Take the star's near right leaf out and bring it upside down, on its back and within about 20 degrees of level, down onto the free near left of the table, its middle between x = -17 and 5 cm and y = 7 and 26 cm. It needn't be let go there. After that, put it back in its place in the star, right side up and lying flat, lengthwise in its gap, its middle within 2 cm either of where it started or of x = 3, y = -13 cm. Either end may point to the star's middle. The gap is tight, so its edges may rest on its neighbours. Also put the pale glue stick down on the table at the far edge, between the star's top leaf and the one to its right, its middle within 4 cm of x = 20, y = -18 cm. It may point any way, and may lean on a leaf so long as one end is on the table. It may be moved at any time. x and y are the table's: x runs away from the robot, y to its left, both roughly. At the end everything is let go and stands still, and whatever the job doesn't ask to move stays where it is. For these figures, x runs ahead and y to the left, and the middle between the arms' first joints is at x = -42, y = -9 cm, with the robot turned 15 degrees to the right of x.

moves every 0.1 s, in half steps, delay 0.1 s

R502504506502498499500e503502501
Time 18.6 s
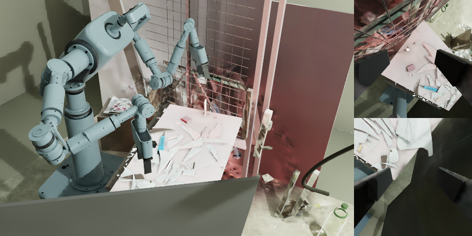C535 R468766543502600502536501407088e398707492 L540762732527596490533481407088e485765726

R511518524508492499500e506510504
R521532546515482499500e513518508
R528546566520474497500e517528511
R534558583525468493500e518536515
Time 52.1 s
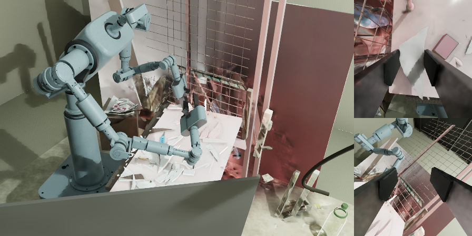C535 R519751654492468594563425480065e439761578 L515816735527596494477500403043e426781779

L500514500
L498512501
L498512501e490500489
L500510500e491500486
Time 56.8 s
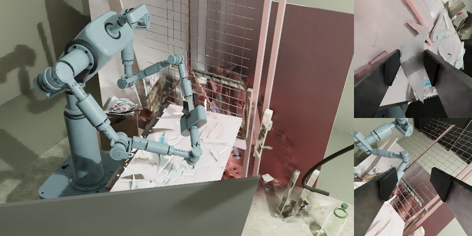C535 R519751654492468594563425480065e439761578 L522806702521585451509449415043e433783761

L528378384436478528500e538498446
L521376399443484529500e540496447
L519378417447488525500e534494454
L514394438455492523500e527494463
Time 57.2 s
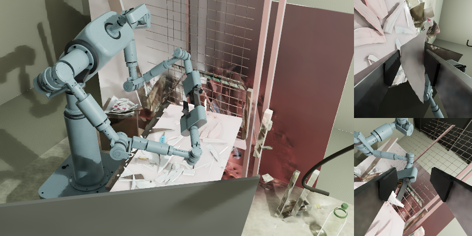C535 R519751654492468594563425480065e439761578 L528780676517557420536421451043e442783750

L508420459468496518500e522494473
L505452477483498511500e514496484
L502482493492500503500e504498494
hold
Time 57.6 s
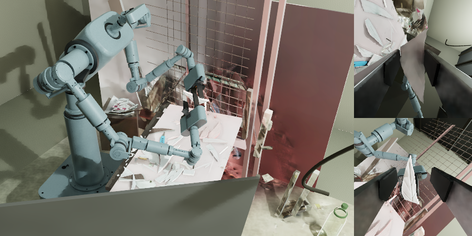C535 R519751654492468594563425480065e439761578 L530762666514537408548416474043e447782744

hold
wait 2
L500500494502498499500
L500498489
R500500500500500500495 L500496483501498497500e512506538
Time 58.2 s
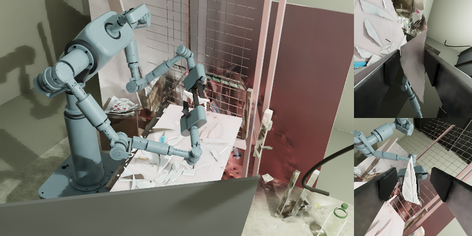C535 R519751654492468594563425480065e439761578 L531763665515537409548416474043e446782743

R500500500500500500495 L503496478503498497500e515508552
R500500500500500500493 L499504479505498496500
R500500500500500500493 L503498478504498494500
R500500500500500500493 L500496477503498497500e517502530
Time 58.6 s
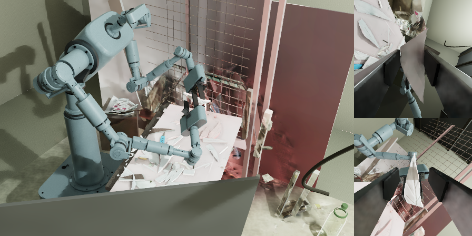C535 R519751654492468594563425480057e439761578 L531761661518538409547416474043e448782748

R500500500500500500494 L500496477501496497500e519504542
R500500500500500500494e496504512 L500506483
R500500500500500500495e496504512 L501506485
R500500500500502500494 L502506489e517500524
